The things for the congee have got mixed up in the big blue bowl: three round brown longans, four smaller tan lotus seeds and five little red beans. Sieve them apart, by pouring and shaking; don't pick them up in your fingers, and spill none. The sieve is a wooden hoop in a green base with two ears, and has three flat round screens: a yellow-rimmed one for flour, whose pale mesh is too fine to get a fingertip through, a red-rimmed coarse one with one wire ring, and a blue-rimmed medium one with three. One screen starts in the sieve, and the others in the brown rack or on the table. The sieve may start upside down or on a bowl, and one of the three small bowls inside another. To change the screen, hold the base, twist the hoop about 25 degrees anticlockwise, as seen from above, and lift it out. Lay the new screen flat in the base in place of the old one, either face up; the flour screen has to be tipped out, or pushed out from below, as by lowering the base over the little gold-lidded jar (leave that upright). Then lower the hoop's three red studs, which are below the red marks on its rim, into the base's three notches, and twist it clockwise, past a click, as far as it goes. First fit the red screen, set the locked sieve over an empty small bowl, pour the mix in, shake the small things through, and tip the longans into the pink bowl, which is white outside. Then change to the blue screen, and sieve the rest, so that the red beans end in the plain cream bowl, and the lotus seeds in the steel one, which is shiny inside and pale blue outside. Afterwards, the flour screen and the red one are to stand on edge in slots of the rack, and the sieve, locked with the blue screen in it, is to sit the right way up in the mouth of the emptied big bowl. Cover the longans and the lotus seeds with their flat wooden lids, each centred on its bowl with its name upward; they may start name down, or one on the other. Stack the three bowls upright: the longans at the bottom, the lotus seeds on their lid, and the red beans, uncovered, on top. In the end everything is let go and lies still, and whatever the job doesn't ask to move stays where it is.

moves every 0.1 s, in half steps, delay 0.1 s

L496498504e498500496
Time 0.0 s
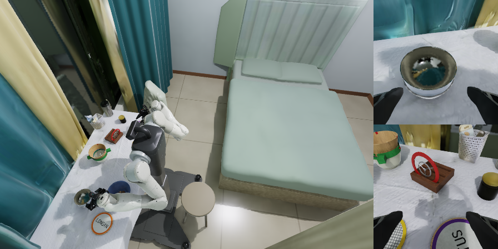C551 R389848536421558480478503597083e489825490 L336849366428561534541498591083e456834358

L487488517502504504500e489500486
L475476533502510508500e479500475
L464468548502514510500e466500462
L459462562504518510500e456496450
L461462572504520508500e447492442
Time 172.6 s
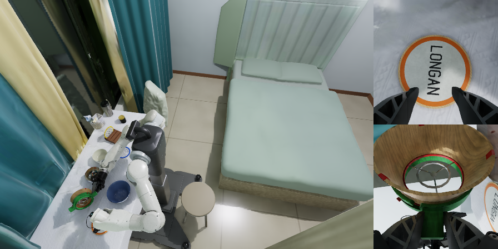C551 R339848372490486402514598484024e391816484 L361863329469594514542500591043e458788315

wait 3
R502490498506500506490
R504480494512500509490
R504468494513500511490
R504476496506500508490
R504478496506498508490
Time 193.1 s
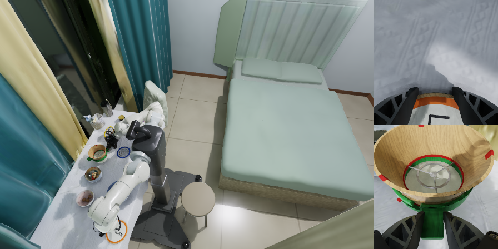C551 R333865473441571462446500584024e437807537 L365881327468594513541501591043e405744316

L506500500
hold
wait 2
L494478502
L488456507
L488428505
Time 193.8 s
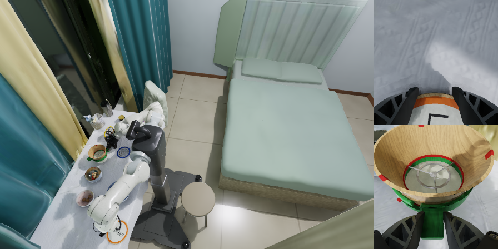C551 R333865473441571462446500584024e437807537 L365878327468594513541501591043e405741317

L500412504
L500444502
L500484504e516490501
Le512504493
hold
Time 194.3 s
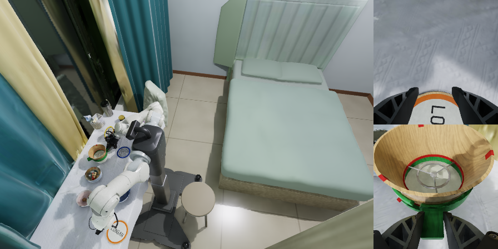C551 R333865473441571462446500584024e437807537 L364866327468594513541501591043e408729323

hold
hold
L502502496e502500498
L507502482496500498500e506502498
L512502461490498500500e512500495
L517502443484496501500e518502493
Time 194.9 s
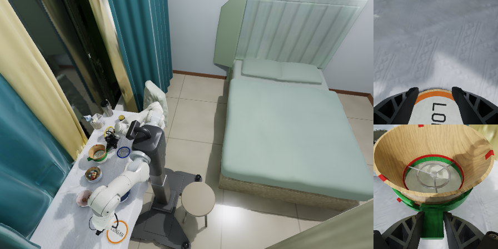C551 R333865473441571462446500584024e437807537 L365866325469594512541502591043e409730322

L525504429482496501500e526504489
L532504416478498501500e529506487
L542504406474496501500e533508486
L550504402472496501500e537510484
L559506399470498499500e541512484
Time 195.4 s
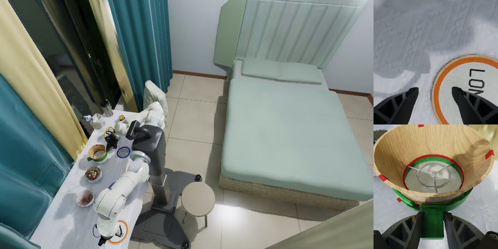C551 R333865473441571462446500584024e437807537 L374867305468594492539520590043e416731320

L568506401468500499500e545516482
L572506407468500497500e547520482
L574510415468502497500e545524482
L575512425468506497500e545528482
L577514438470508497500e545532484
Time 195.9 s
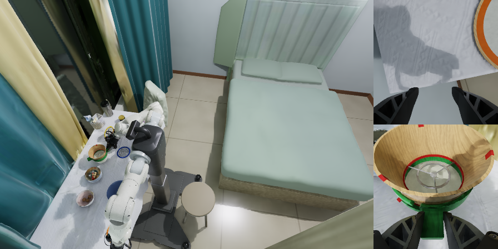C551 R333865473441571462446500584024e437807537 L392869282469589466541545579043e428736315

L572516453472510497500e543534484
L567518467474514497500e541538486
L555520483476520499500e537540486
L546524498480522501500e534542488
L535526514482526501500e530544489
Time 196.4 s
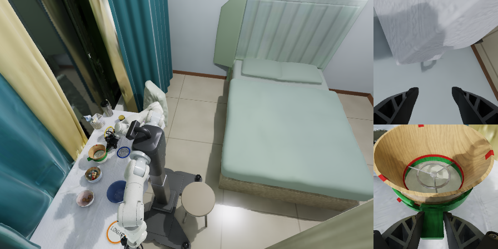C551 R333865473441571462446500584024e437807537 L408873273464579450552561559043e438745312

L525524529484528503500e526546491
L516522543486530507500e522546491
L506520554488534509500e518546491
L499518564492536508500e514544493
L493514570494534510500e510540494
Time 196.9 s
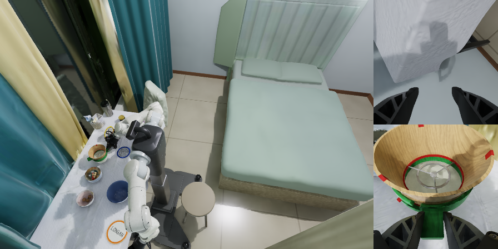C551 R333865473441571462446500584024e437807537 L412879284445570454562571534043e444756309

L491510576497534512500e506540496
L490506581499534514500e502538496
L490500579501532514500e500534496
L489496577503530514500e500528498
L491494570503528514500e500526498
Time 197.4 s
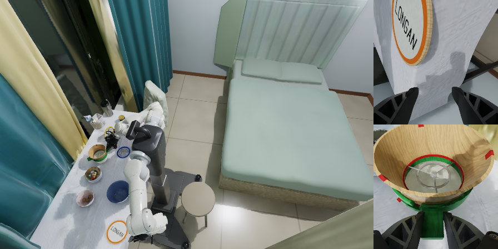C551 R333865473441571462446500584024e437807537 L410880305426561473560579515043e445765308

L493492564503526512500e498522498
L494490554502522510500e496518498
L498492542502516510500e496514498
L499494530502512508500e498512500
L501496516500506504500e498506500
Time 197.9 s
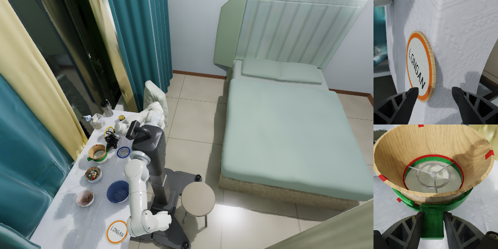C551 R333865473441571462446500584024e437807537 L408877320416554490553584506043e445770308

L500498504e498500500
hold
hold
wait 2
L494504500499500514500
L492508498497500530500
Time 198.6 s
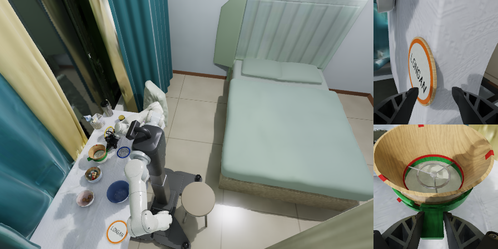C551 R333865473441571462446500584024e437807537 L408877322415551492551586505043e447772309

L494514494496500536500
L492514492496500536500e590574552
L492514492496500536500e581578560
L495514488494498536500
L494512490494498536500
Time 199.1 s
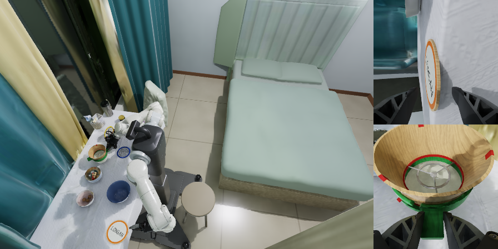C551 R333865473441571462446500584024e437807537 L405879322403521491521598503043e466789320

L496516494494500534500
L488512495497500520500e520556549
L482508493e521520531
L484500491
L486500497
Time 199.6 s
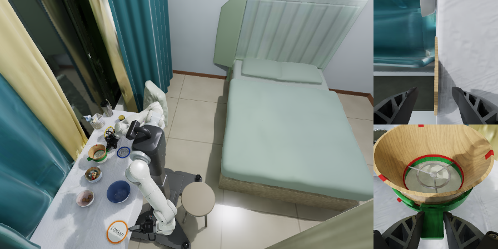C551 R333865473441571462446500584024e437807537 L402881321400502491502600500043e471804330

L488500499
L488500499e517502517
L490500498e521504523
L494500496
L492500496
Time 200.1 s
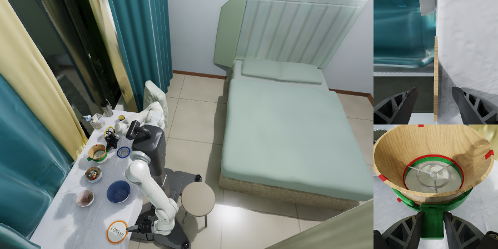C551 R333865473441571462446500584024e437807537 L399881321400502491502600500043e473804333

L494500500
Le511502514
Le513502513
hold
hold
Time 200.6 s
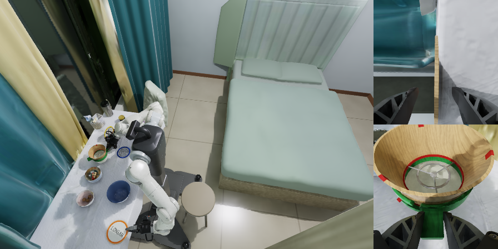C551 R333865473441571462446500584024e437807537 L398881320400501491501600500043e474805334

hold
hold
L502500500500500498460
L502500500500500500460
L500500498500500500469
L500500498500500500489
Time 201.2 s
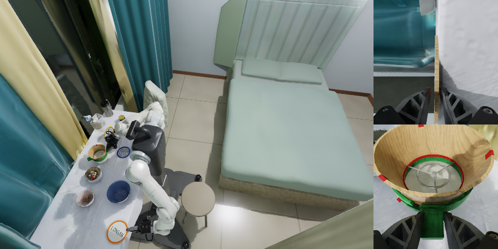C551 R333865473441571462446500584024e437807537 L398881320400502491502600501008e475803334

hold
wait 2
L484462509498504498496
L469424517498510496496
L451426530500514496496
L444452537500516494496
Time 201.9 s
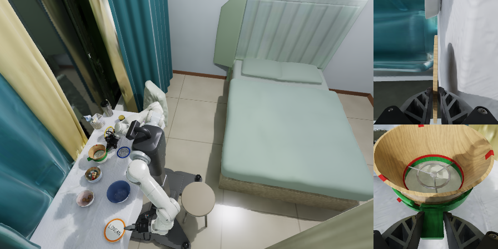C551 R333865473441571462446500584024e437807537 L394873322400505495505600499005e475796330

L440464537498518496496e487464475
L461476524498512498496e493480486
L461476524500512496496
L451472530498516494496
L440462535498518496496
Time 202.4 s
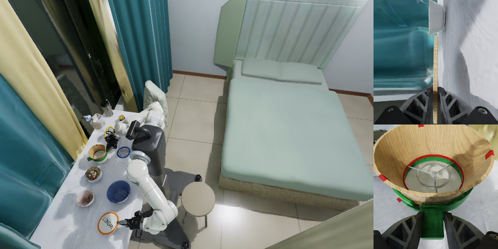C551 R333865473441571462446500584024e437807537 L382866330401510508510599497005e472786323

L463476524500510498496
L461478524500512496496
L451478530498516492496
L438468539498518496496
L461480526500512498496
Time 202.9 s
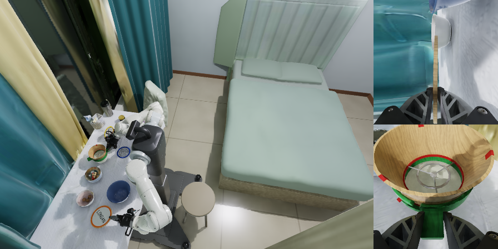C551 R333865473441571462446500584024e437807537 L370860337404516521515599493005e465780317

L461482524500512496496
L449482530498516492496
L436472539498520494496
L461482526500512498496
L461486526500512498496
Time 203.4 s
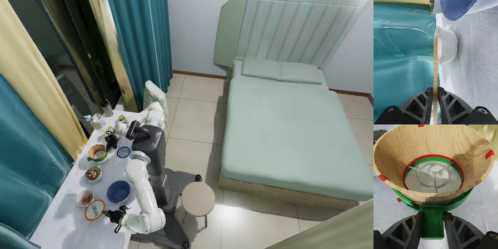C551 R333865473441571462446500584024e437807537 L358855344408521533519598490005e457776312

L449490532498516494496
L434480539498520494496
L459488524500512496496e463492488
L459488524500512496496e461494488
L449494530498516494496
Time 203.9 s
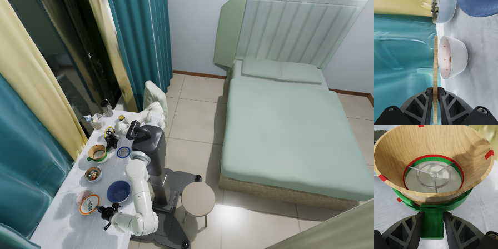C551 R333865473441571462446500584024e437807537 L346853351414526544523596486005e448775309

L440486535496518496496
L459492520498512496496
L465492516500510496496
L467496514498508496496
L465490516498508500496
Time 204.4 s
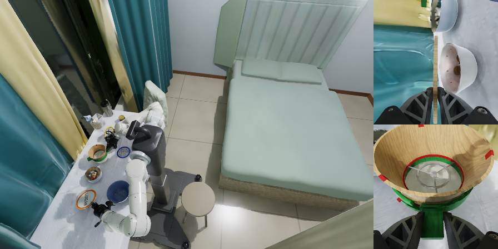C551 R333865473441571462446500584024e437807537 L335851358422532554526595482005e438775307

L472494511498508498496
L476496509500506498496
L482496505
L486498505500502500496
L488498503498504498496
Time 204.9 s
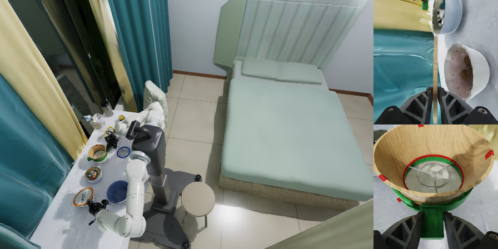C551 R333865473441571462446500584024e437807537 L330850361425533558526594480005e433775306

L488498503
L488496503
L488496505500502500496
L490498502
L492496498
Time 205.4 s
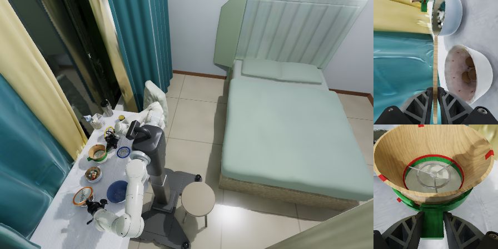C551 R333865473441571462446500584024e437807537 L328850363428535560527594478005e430775306

L496498498
L496498498
L496498498
L496498498
L498498498
L498498498
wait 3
L498516498506500508496
L498528498511500514496
L502532496504500508496
L502528496504500506496
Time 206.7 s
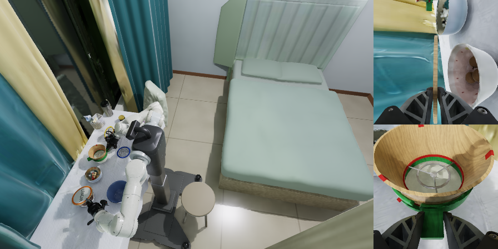C551 R333865473441571462446500584024e437807537 L327853363426527561521596483005e421775307

L502524498506500508496
L504526498504502506496
L504522496504500504496
L502516498
L502514498
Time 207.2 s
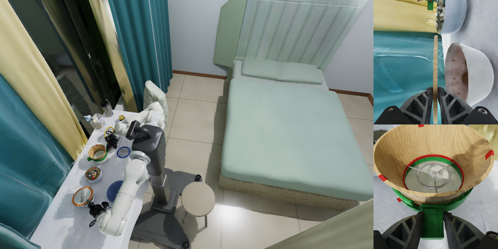C551 R333865473441571462446500584024e437807537 L326857363424519562515598488005e408775309

L502512498
L502514500
L502514500
L502512500
L502508498
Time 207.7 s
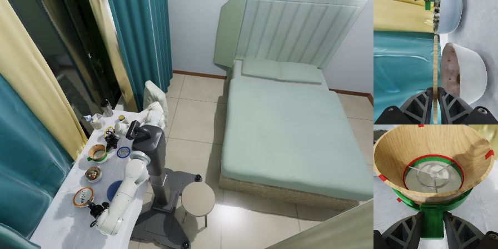C551 R333865473441571462446500584024e437807537 L326860363424519562515598488005e404776311

L502504498
hold
hold
hold
L502502500500502500538
L502502500500502500538
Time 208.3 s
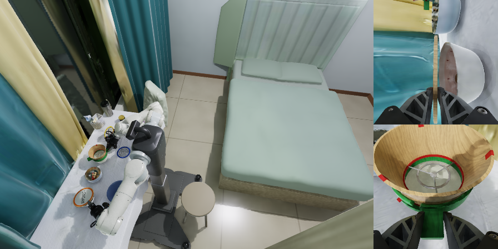C551 R333865473441571462446500584024e437807537 L327860363424519562515598488009e403776311

L502502502500500500529
L502502502500500500509
hold
hold
hold
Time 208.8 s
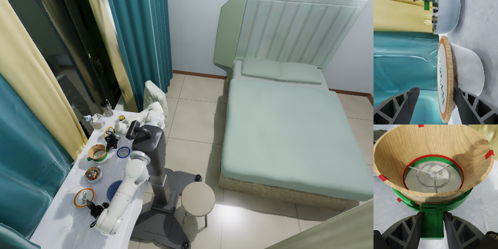C551 R333865473441571462446500584024e437807537 L327860362424519562515598488041e403777311

L500508502
L500516500
L500520498
L500520498
L515504485
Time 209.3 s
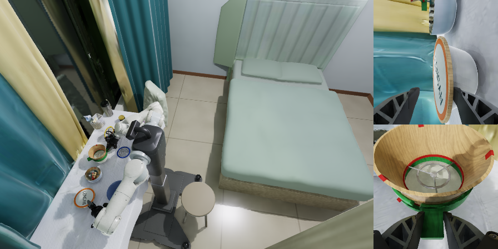C551 R333865473441571462446500584024e437807537 L327863363424519563515598488041e402777312

L533490472
L526460503490506494500
L510434546481514489500
L489424569486514495500
L483440571486516497500
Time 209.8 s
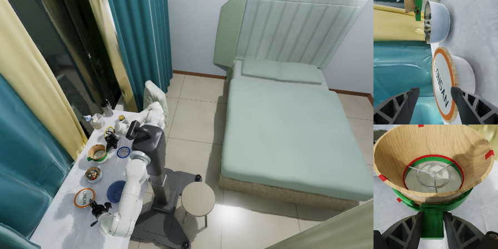C551 R333865473441571462446500584024e437807537 L332857365430531565520595477041e420775307

L487460563486516495500
L489472561484514493500
L489478569480516491500
L491480562484514493500
L491482562484516493500
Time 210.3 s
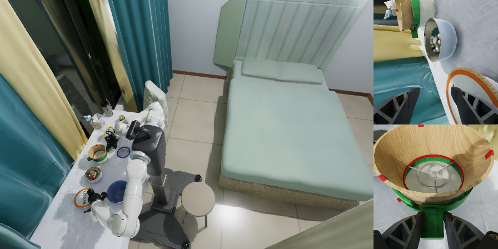C551 R333865473441571462446500584024e437807537 L329850380442546567523588459041e424776307

L489490567480518491500
L489486561486514495500
L491490556486514493500
L491496564479516489500
L491490558484514495500
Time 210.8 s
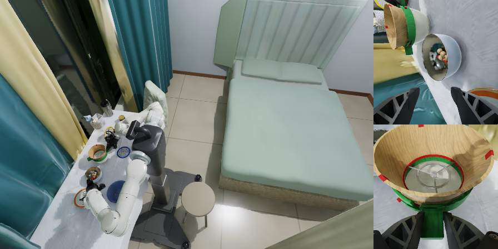C551 R333865473441571462446500584024e437807537 L327849393453559565524580445041e413773308

L493492556484514493500
L489496563479516489500
L484490555484514495500
L486494551482514495500
L487496559478516491500
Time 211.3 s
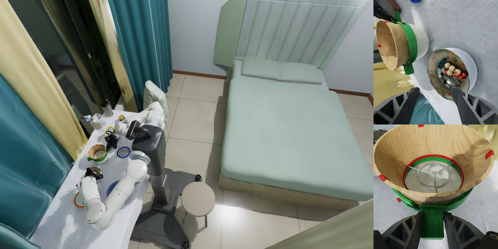C551 R333865473441571462446500584024e437807537 L325848410469574559521566428041e392767317

L486490555484514493500
L484494549484512493500
L485496557480514491500
L484490555484514495500
L484494549484512495500
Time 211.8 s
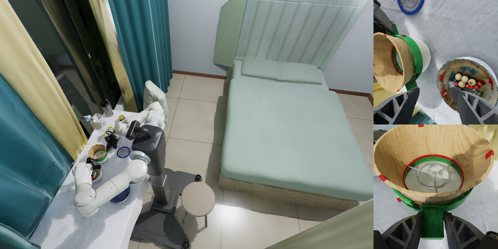C551 R333865473441571462446500584024e437807537 L323847425483585549515552416041e375760332

L484496551482512493500
L486492553484514493500e458476580
L487496525490506496500
L487496519492504498500
L493500520492506496500
